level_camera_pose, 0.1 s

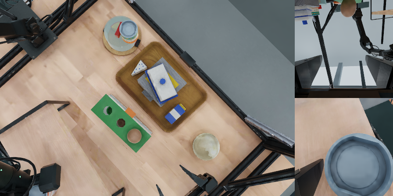R -305 549 -227, 16 82 -55, -96 0 -28, 79. L 63 538 -187, -61 3 80, -79 -11 -60, 80. Camera 732, 0 100 7, 100 0 0
R424637193516582445404500472079 L516634203439503580421489440080

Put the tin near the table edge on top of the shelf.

R424629194516582445404500472080 L516634203439504580421489440080
